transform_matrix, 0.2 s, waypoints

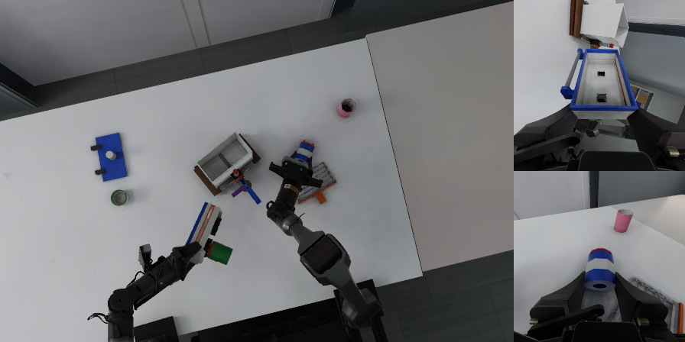R 460 -252 25, 70 -49 -51, -55 -83 5, 46. L 250 105 230, 37 -81 -46, 38 -32 87, 76. Camera 237 -64 1499, 15 -3 -99, -22 -98 0
right matrix: 0.451 -0.550 0.703 0.460 -0.246 -0.833 -0.495 -0.252 0.858 0.050 -0.511 0.025; gripper: 0.046
left matrix: 0.848 0.381 0.370 0.250 0.495 -0.317 -0.809 0.105 -0.191 0.869 -0.457 0.230; gripper: 0.076

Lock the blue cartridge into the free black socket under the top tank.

right matrix: 0.469 -0.439 0.766 0.442 -0.082 -0.886 -0.457 -0.243 0.879 0.152 -0.451 0.087; gripper: 0.000
left matrix: 0.848 0.384 0.365 0.250 0.493 -0.317 -0.810 0.105 -0.195 0.867 -0.458 0.231; gripper: 0.035
